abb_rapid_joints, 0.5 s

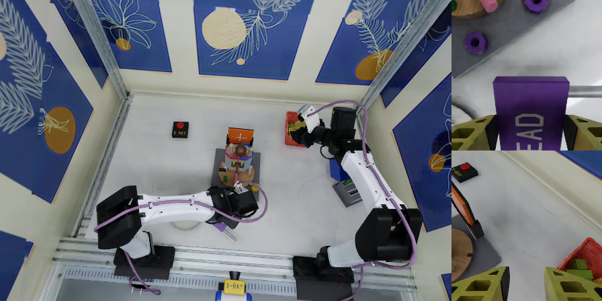R joints 5 87 71 -20 -32 -31, 429 -182 238, 63 58 -52, 73 -68 12, 25. L joints -68 90 60 -47 -15 -32, 157 30 80, 31 -9 -95, -55 -83 -10, 49. Camera -119 40 946, 52 2 -85, 7 -100 2
T_ROB_R: MoveAbsJ [4.8,87.4,70.6,-20.4,-32.4,-30.7], vmax, fine, tool0;
T_ROB_R: g_MoveTo 25.4;
T_ROB_L: MoveAbsJ [-68.4,90.2,59.6,-47.1,-15.0,-32.5], vmax, fine, tool0;
T_ROB_L: g_MoveTo 49.2;

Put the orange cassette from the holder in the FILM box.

T_ROB_R: MoveAbsJ [11.7,100.3,85.6,-36.2,-39.6,-42.6], vmax, fine, tool0;
T_ROB_R: g_MoveTo 26.0;
T_ROB_L: MoveAbsJ [-72.2,83.2,53.7,-34.6,-26.4,-18.3], vmax, fine, tool0;
T_ROB_L: g_MoveTo 24.6;
